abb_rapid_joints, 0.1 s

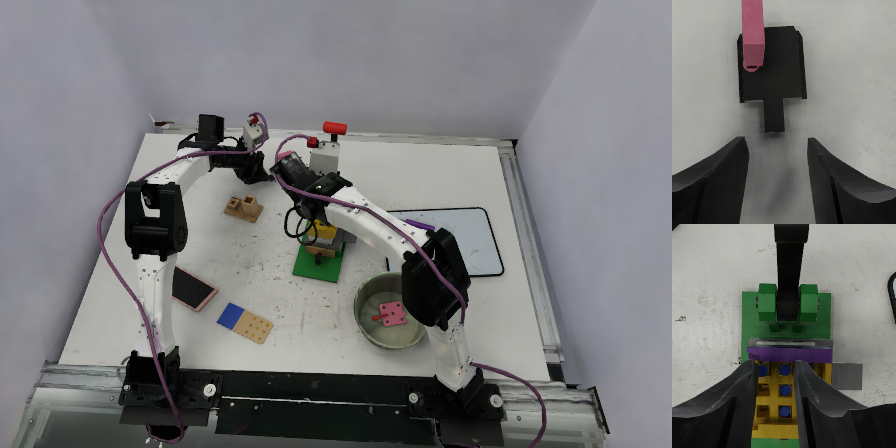R joints 46 118 106 -45 38 44, 405 -5 157, 74 -11 -66, -15 -99 -1, 22. L joints -3 142 116 -27 43 40, 582 174 52, 42 -71 -56, -86 -52 1, 40. Camera -152 -48 935, 54 1 -84, 3 -100 1
T_ROB_R: MoveAbsJ [45.7,118.2,105.7,-44.7,38.4,43.7], vmax, fine, tool0;
T_ROB_R: g_MoveTo 22.2;
T_ROB_L: MoveAbsJ [-3.2,141.9,116.2,-26.6,43.3,40.1], vmax, fine, tool0;
T_ROB_L: g_MoveTo 39.9;

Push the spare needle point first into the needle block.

T_ROB_R: MoveAbsJ [46.2,119.3,106.5,-46.0,38.5,44.5], vmax, fine, tool0;
T_ROB_R: g_MoveTo 31.8;
T_ROB_L: g_MoveTo 39.7;
